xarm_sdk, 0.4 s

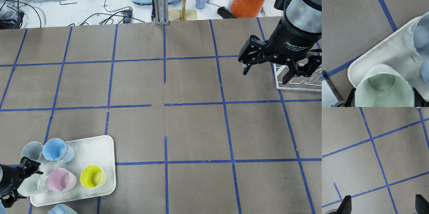R 454 -250 356, -1 3 -100, -31 -95 -2, 85. L 239 431 102, 0 0 -100, 90 -44 0, 76. Camera 181 -17 792, 42 4 -91, -1 -100 -5
right.set_servo_cartesian([453.6, -249.9, 356.2, -178.6, 0.9, -18.1])
right.set_gripper_position(850)
left.set_servo_cartesian([238.9, 430.6, 101.9, 179.9, 0.2, 63.6])
left.set_gripper_position(762)

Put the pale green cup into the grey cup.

left.set_servo_cartesian([302.8, 452.4, 176.1, 179.9, 0.2, 63.6])
left.set_gripper_position(352)
